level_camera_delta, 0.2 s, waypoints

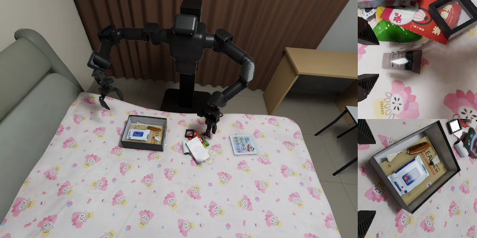R -439 911 878, 37 88 -29, -63 0 -77, 108. L 250 1126 789, 11 98 -16, 70 4 71, 52. Camera 1185, 0 76 64, 100 0 0

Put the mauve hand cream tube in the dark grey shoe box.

R500500500500500500499 L502505500500501499501
